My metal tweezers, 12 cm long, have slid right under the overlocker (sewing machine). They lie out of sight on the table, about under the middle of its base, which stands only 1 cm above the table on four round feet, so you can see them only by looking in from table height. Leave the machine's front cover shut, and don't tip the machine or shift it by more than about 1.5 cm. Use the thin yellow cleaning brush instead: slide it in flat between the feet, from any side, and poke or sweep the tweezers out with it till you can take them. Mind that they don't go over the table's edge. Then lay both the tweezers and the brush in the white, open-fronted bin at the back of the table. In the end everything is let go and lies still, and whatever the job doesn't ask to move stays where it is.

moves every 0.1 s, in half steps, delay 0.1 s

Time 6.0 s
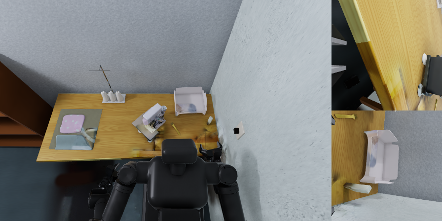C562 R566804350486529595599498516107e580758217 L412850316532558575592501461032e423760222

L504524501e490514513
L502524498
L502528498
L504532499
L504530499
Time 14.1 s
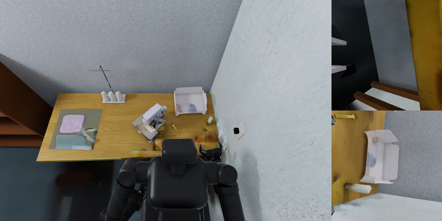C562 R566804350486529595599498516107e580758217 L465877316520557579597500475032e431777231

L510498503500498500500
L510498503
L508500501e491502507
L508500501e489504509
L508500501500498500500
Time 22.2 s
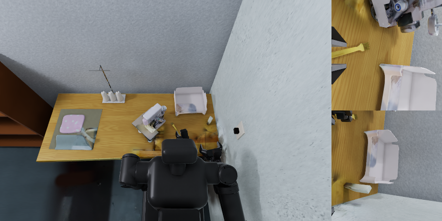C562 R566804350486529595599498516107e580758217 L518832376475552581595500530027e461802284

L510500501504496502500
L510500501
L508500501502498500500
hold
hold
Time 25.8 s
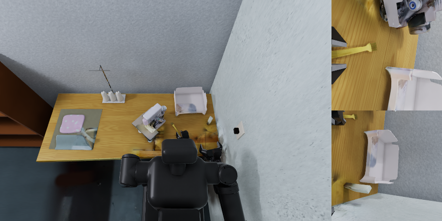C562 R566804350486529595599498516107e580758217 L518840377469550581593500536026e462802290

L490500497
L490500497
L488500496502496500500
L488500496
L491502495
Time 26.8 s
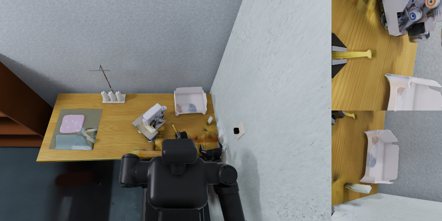C562 R566804350486529595599498516107e580758217 L515839376466550580592500539012e461802287

L498502500500500500489
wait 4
L489498494500506500490
L479494489498512500490
L476492485498514500490
L480490485500514500490
L480490485500514500490
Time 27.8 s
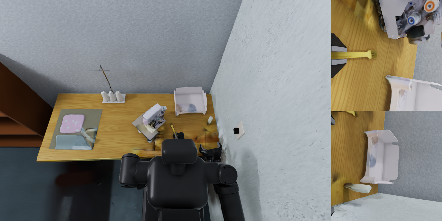C562 R566804350486529595599498516107e580758217 L511839374472550582595500532012e453803285

L483492488500512500490e469498476
L484492486500510500490e474498470
L480496483500508500490
L476496483500508500490
L478494483500510500490
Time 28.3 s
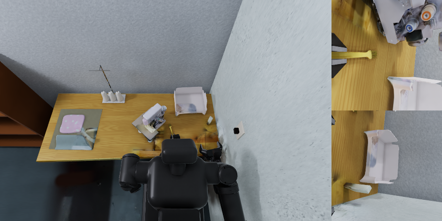C562 R566804350486529595599498516107e580758217 L506838370480551584597500523012e444802280

L480494481500510500490
L480494481500510500490e465492471
L486496484500508498490e478492471
L480496483500504498490
L480496483500506500490
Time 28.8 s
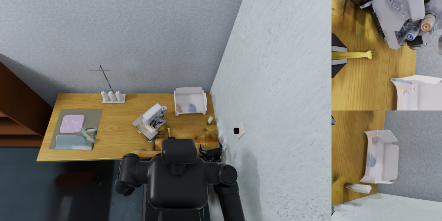C562 R566804350486529595599498516107e580758217 L501837366487551585599500515012e435800275

L478498481500506500490
L479498479500506500490
L480498479500506500490e473486474
L482498480500508500490e473486474
L479498479500506500490
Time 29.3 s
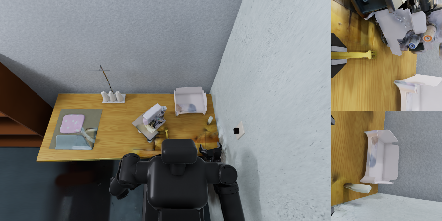C562 R566804350486529595599498516107e580758217 L496837361492551586600500509012e427797271

L480498483
L482496484500504500490
L482498482
L480498479500502498490
L482498480500502498490
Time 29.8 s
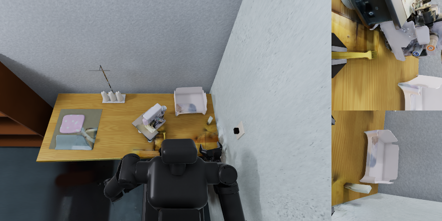C562 R566804350486529595599498516107e580758217 L491837356495551586600500505012e420793268

L480498479500504500490
L480498479
L480498479
L484500482502502500490
L486500484
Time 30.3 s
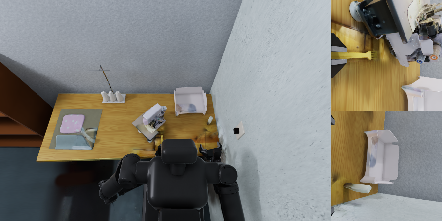C562 R566804350486529595599498516107e580758217 L486838350497551586600500503012e414789265

L486500484500498500490
L488500482
L490500485
L492500487500498500490
L491500489e502496484
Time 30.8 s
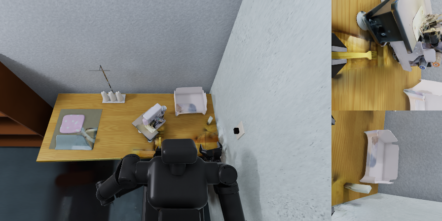C562 R566804350486529595599498516107e580758217 L483838346496551586600500504012e411786262

L493500489500496498490e502496484
L493498491
L493498493
L493500491
L495500493500498500490
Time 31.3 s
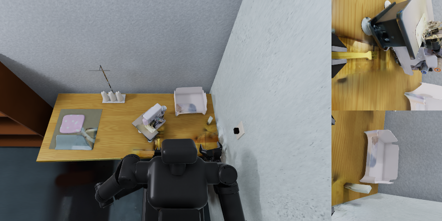C562 R566804350486529595599498516107e580758217 L481838344495551586600500506012e410785260

L495500493
L495500493
L493500493500498502490
L493500493
L495500493
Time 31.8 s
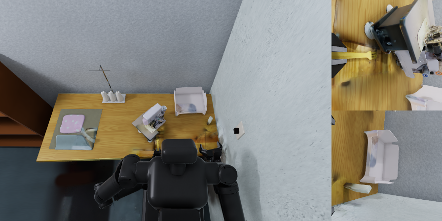C562 R566804350486529595599498516107e580758217 L479839342494552585600500507012e409784259

L495498493500498500490
L495498491
L495498493
hold
hold
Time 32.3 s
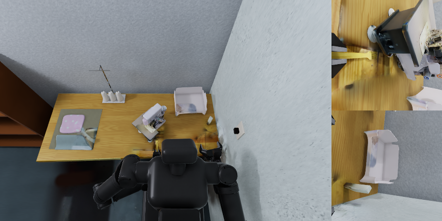C562 R566804350486529595599498516107e580758217 L478839340493552585600500508012e409784258

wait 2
L502500512500486498490
L505500523500472498490
L505500523500478500490
L503500525498480500490
L500502528498474500490e571530481
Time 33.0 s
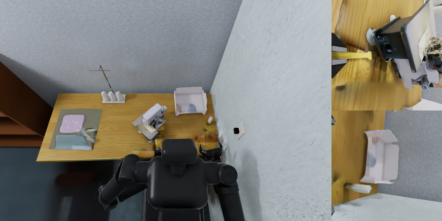C562 R566804350486529595599498516107e580758217 L478839343481552583598500522012e417788257

L505500523500478500490e568522476
L499504520498478500490
L497504526498474500490
L499500526500478500490e566516490
L499500526500480500490e570514489
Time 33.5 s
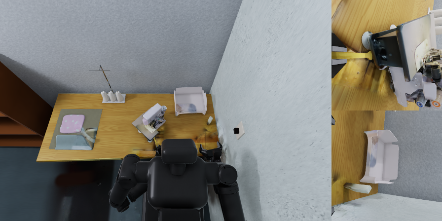C562 R566804350486529595599498516107e580758217 L479839350464553577591500542012e432794255

L495504524498474500490
L495502524500476500490
L496502528500480500490
L492502529500478500490
L494500528500480500490
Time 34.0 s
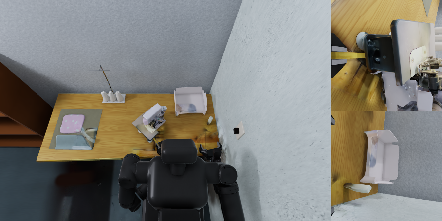C562 R566804350486529595599498516107e580758217 L478839355450554568581500559012e446797256

L492500527500486500490
L488500529500488500490
L486500530500488500490
L493500521500492500490
L491500521500492500490
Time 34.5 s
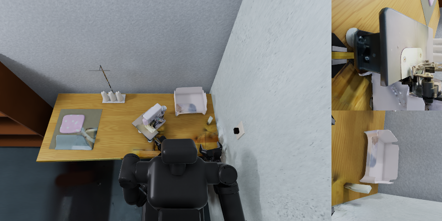C562 R566804350486529595599498516107e580758217 L476839362443554562573500568012e454800262

L489502523500490500490
L488500529500488500490
L491500521500492500490
L506500519500510498490
L516502518498524498490
